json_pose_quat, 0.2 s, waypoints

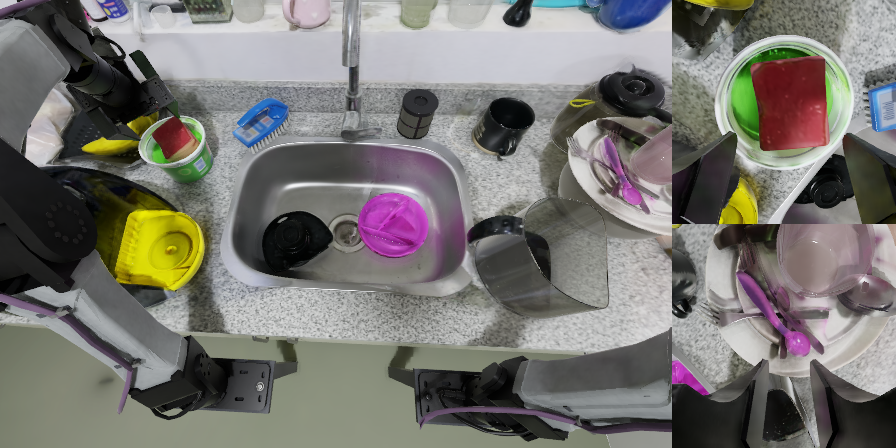R 349 -486 415, 47 -41 -78, -63 -77 2, 34. L 463 403 311, 51 23 -83, 57 -81 12, 87. Camera 55 3 715, 43 4 -90, 5 -100 -2
{"right": {"position": [0.349, -0.486, 0.415], "rotation": [0.120, 0.889, -0.315, 0.309], "gripper": 0.034}, "left": {"position": [0.463, 0.403, 0.311], "rotation": [0.031, -0.907, -0.304, -0.290], "gripper": 0.087}}

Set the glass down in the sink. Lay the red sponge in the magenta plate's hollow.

{"right": {"position": [0.355, -0.554, 0.420], "rotation": [0.118, 0.876, -0.335, 0.328], "gripper": 0.035}, "left": {"position": [0.464, 0.402, 0.311], "rotation": [0.030, -0.907, -0.303, -0.289]}}
